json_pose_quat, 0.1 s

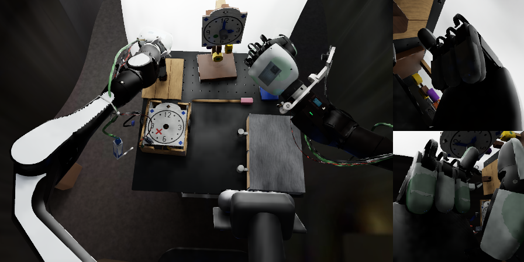R 541 -75 244, 68 17 -72, -33 -80 -50, 28, tips 40 98 69, 43 48 77, 23 76 1, 39 72 -12, 53 71 -25. L 601 225 71, 1 -38 -93, 100 -1 1, 34, tips 33 -103 76, 36 -46 84, 15 -76 10, 30 -76 -4, 44 -76 -15. Camera 114 81 784, 36 2 -93, 6 -100 0
{"right": {"position": [0.541, -0.075, 0.244], "rotation": [0.188, -0.891, 0.255, -0.326], "gripper": 0.028, "thumb": [0.040, 0.098, 0.069], "index": [0.043, 0.048, 0.077], "middle": [0.023, 0.076, 0.001], "ring": [0.039, 0.072, -0.012], "little": [0.053, 0.071, -0.025]}, "left": {"position": [0.601, 0.225, 0.071], "rotation": [0.140, 0.697, 0.691, -0.133], "gripper": 0.034, "thumb": [0.033, -0.103, 0.076], "index": [0.036, -0.046, 0.084], "middle": [0.015, -0.076, 0.010], "ring": [0.030, -0.076, -0.004], "little": [0.044, -0.076, -0.015]}}

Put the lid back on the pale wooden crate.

{"right": {"position": [0.518, -0.142, 0.249], "rotation": [0.239, -0.855, 0.400, -0.229], "gripper": 0.035, "thumb": [0.040, 0.098, 0.068], "index": [0.043, 0.048, 0.076]}, "left": {"position": [0.601, 0.227, 0.070], "rotation": [0.138, 0.694, 0.694, -0.132], "gripper": 0.040, "thumb": [0.033, -0.102, 0.076], "index": [0.036, -0.047, 0.083]}}
